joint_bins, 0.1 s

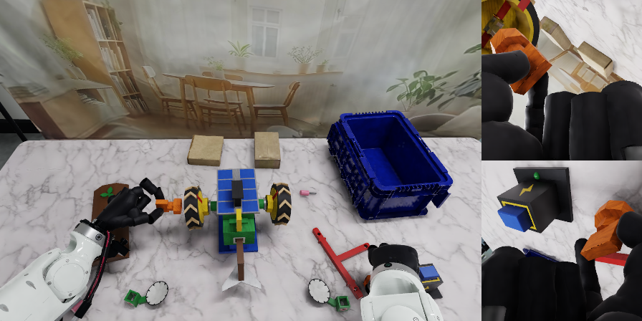R joints -112 -56 75 -118 -99 29 48, 340 -319 60, 0 0 -100, -80 60 0, 36, tips -20 -133 199, -8 -174 194, -30 -137 94, -13 -136 82, 2 -128 80. L joints 80 -53 -57 -68 16 -31 20, 495 176 120, 6 -97 -22, 100 6 1, 10, tips -25 158 180, -16 163 175, -29 139 86, -18 136 76, 1 130 70. Camera 86 -10 715, 68 0 -73, -1 -100 0

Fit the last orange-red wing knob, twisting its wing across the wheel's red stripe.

128 129 129 126 128 128 130 75 128 128 128 128 128 128 128 128 128 128 128 128 128 128 128 127 127 128 130 128 126 128 2 128 128 128 128 128 128 128 128 128 128 128 128 128 128 128
